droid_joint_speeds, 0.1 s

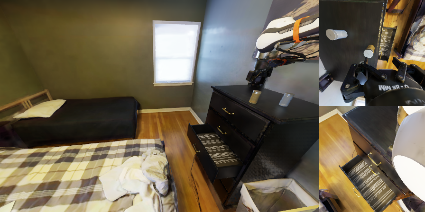R joints -3 -5 -7 -106 -8 110 -13, 562 -129 136, 9 -15 -99, -8 98 -16, 88. Camera -54 572 333, 88 -10 -46, -11 -99 0

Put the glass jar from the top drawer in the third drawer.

[-0.09, 0.19, -0.08, 0.27, 0.19, -0.23, -0.18, 0.01]
